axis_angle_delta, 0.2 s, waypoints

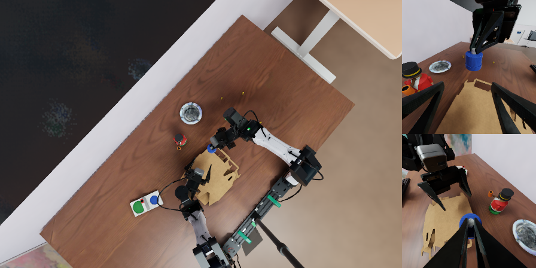R 388 -108 188, 25 83 -50, 95 -31 -3, 12. L 376 -20 152, 29 -94 -21, -95 -30 6, 79. Camera 358 -5 1345, 10 -9 -99, -75 -66 -1

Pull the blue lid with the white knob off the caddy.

right position: 0.2 0.0 0.3; rotation: 0.73 -0.68 0.08 1.2; gripper: 0.0
left position: 0.4 -2.0 0.7; rotation: -0.14 -0.38 -0.92 7.4; gripper: 7.8
